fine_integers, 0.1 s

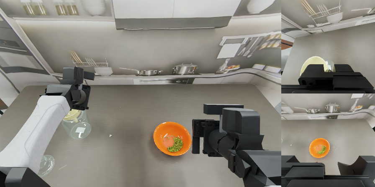R 338 -230 222, 73 -2 -68, -3 -100 0, 74. L 536 246 185, 66 19 -72, 0 -97 -25, 4. Camera 94 -16 694, 72 0 -69, -1 -100 0
33836,-23046,22221,28682,-418,12443,7400,53571,24630,18547,-27115,1336,-10294,391

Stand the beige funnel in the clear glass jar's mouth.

33834,-23046,22203,28689,-412,12419,7400,53537,24396,17958,-27141,1385,-10103,0
